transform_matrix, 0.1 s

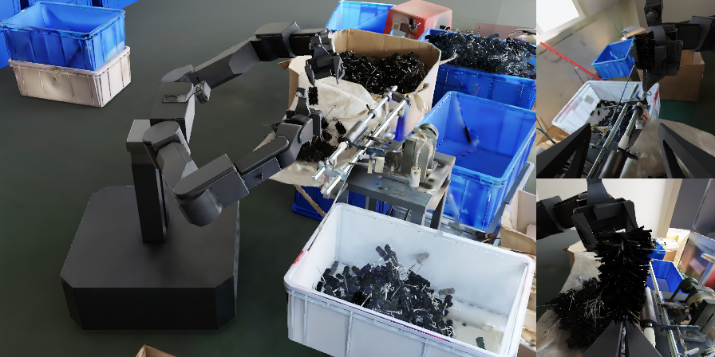R 560 -248 249, 45 89 -6, 89 -44 10, 1. L 596 -142 288, 1 -96 -28, -95 8 -30, 65. Base. Camera 418 -1826 1095, 0 83 -56, 100 0 0
right matrix: -0.057 0.890 0.452 0.560 0.100 -0.445 0.890 -0.248 0.993 0.096 -0.063 0.249; gripper: 0.001
left matrix: -0.312 -0.950 0.014 0.596 -0.273 0.075 -0.959 -0.142 0.910 -0.303 -0.283 0.288; gripper: 0.065
base: 0.000 0.000 0.000

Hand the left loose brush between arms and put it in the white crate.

right matrix: -0.018 0.882 0.471 0.549 0.225 -0.456 0.861 -0.257 0.974 0.121 -0.190 0.232; gripper: 0.000
left matrix: -0.376 -0.923 0.080 0.598 -0.353 0.063 -0.934 -0.140 0.857 -0.380 -0.349 0.275; gripper: 0.066
base: 0.000 0.000 -0.001
